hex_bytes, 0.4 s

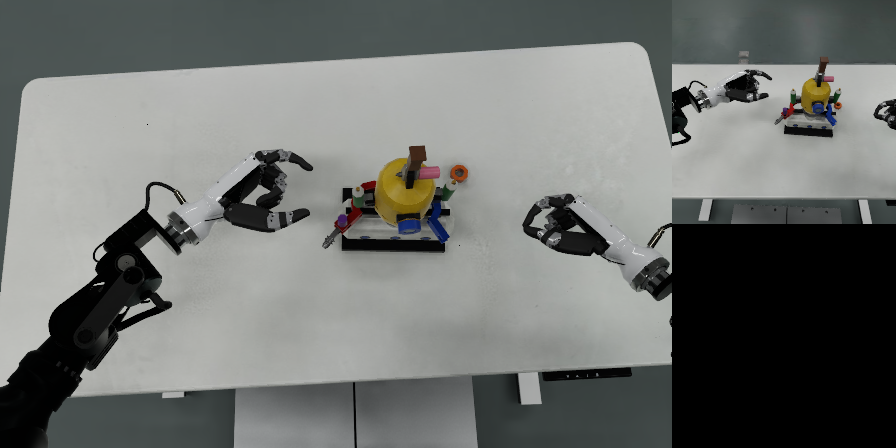R 264 810 251, -99 5 10, 11 19 97, 0, tips -41 136 183, -46 161 203, -49 122 152, -69 128 142, -89 134 133. L -43 749 285, 98 -21 -5, 6 5 100, 57, tips 37 85 198, 40 173 210, 44 111 155, 66 115 148, 87 119 142. Camera 959, 0 95 30, 100 0 0

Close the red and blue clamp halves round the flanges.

76E83B8EC81981B7AAFFF8008008008008008008008008008008008008008008008C87E773086685C7AB642800800800800800800800800800800800800800800800
